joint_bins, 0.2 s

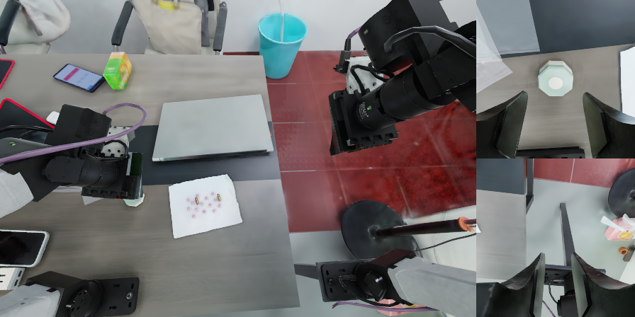R joints 19 80 82 -74 3 12, 246 -226 205, 30 5 -95, 12 -99 -1, 31. L joints -15 76 45 -42 -2 -8, 224 250 57, 28 -4 -96, -13 -99 1, 65. Camera 59 -2 564, 43 -5 -90, -6 -100 3

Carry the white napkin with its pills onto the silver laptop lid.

142 133 121 135 130 141 89 126 128 130 124 128 121 196
